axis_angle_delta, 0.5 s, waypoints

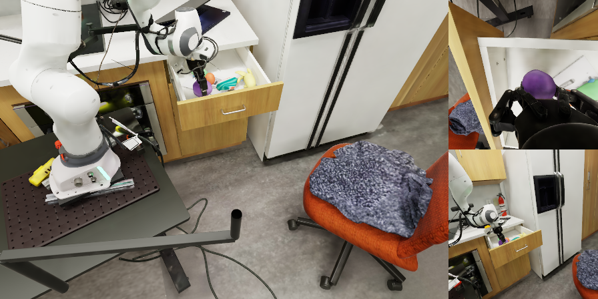R 498 201 49, 9 -8 -99, 18 98 -6, 68. Camera 84 -683 829, 32 54 -78, 86 -51 0

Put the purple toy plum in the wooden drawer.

position: -0.2 0.0 -3.3; rotation: -0.20 -0.89 0.41 3.0; gripper: 2.7
